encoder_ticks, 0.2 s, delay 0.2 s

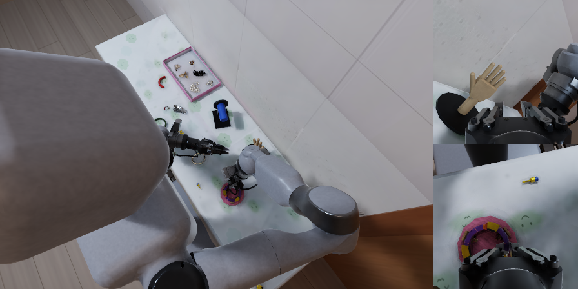R joints -156 -75 78 94 4 4 -46, 286 -12 33, -24 5 -97, 21 98 0, 9. L joints 74 -30 20 -104 -81 -28 26, 339 95 164, 70 -71 -6, -49 -54 69, 29. Camera 107 -174 1105, 21 31 -93, 83 -56 0
277,1192,2933,3119,2098,2094,1519,9,2888,1703,2271,862,1123,1731,2341,29

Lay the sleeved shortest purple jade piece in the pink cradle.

271,1189,2931,3112,2094,2096,1523,0,2888,1703,2271,862,1123,1731,2341,30
